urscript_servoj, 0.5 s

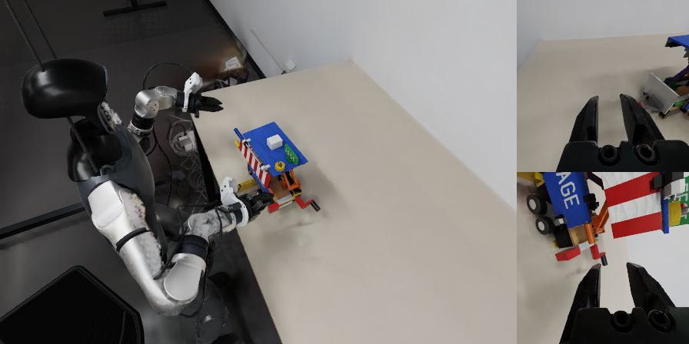R joints -28 -72 51 -43 6 46 -9, 327 -137 127, 90 28 -34, 40 -18 90, 26. L joints -13 28 32 -40 -12 78 -38, 325 229 168, 92 -21 -32, -22 -98 1, 22. Camera 117 -545 792, 26 58 -77, 92 -40 0
servoj([-0.4911, -1.2588, 0.8931, -0.7580, 0.0994, 0.7968, -0.1606]) # right
rq_move(175) # right
servoj([-0.2308, 0.4899, 0.5591, -0.7053, -0.2176, 1.3559, -0.6554]) # left
rq_move(186) # left

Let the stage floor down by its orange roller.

servoj([-0.5787, -1.1907, 1.1184, -0.7427, -0.1384, 0.8700, -0.1395]) # right
rq_move(171) # right
servoj([-0.2175, 0.4884, 0.5604, -0.7075, -0.2128, 1.3397, -0.6541]) # left
rq_move(187) # left
